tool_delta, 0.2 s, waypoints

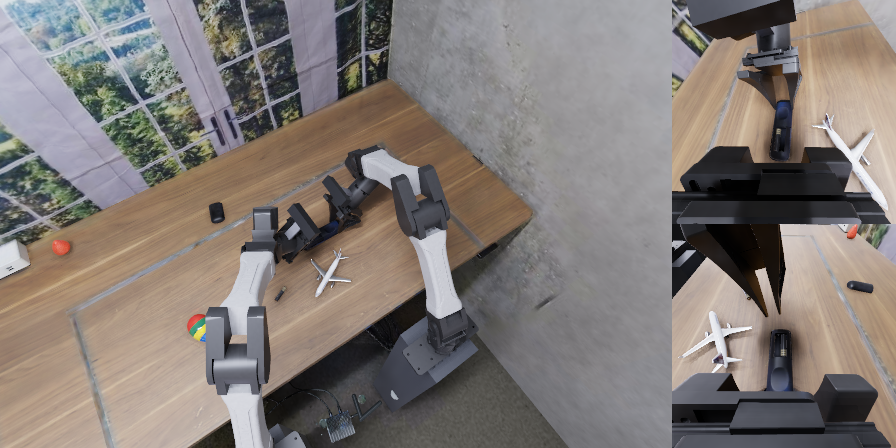R 2 974 568, -64 65 -41, -53 2 85, 38. L -105 937 484, 49 67 55, 59 21 -78, 21. Camera 991, 0 86 51, 100 0 0

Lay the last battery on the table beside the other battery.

R500500500500500500489 L526485519497506510499
